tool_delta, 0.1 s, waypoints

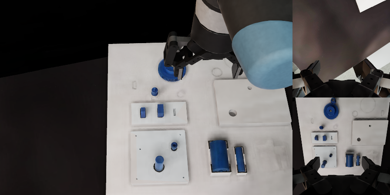R 101 581 358, 0 100 0, 100 0 3, 85. L -244 481 63, 2 100 0, 92 -2 -39, 85. Camera 789, 0 88 47, 100 0 0

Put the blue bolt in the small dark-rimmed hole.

done
